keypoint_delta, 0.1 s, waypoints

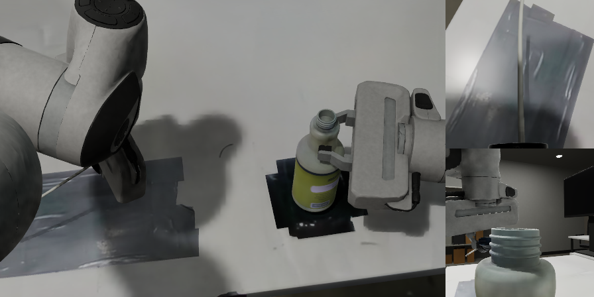R 124 688 494, -98 0 18, 18 1 98, 42. L -195 682 464, -23 97 2, -47 -13 87, 33. Camera 856, -3 82 57, 100 4 0

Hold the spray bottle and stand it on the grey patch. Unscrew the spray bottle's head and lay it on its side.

R502501505501501508497500488 L510588529458483468444480484
